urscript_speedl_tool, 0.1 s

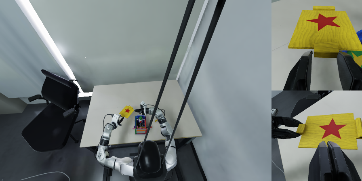R -17 854 488, -90 35 25, 37 35 86, 0. L -141 900 453, 48 39 79, 86 0 -52, 28. Camera 1094, -1 76 65, 100 2 0

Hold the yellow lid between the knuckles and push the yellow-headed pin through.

speedl(in_tool([-0.003, 0.007, 0.010, 0.00, 0.00, 0.00]), a=5) # right
rq_move(255) # right
speedl(in_tool([0.063, 0.027, -0.011, -0.55, 0.01, 0.23]), a=5) # left
rq_move(217) # left
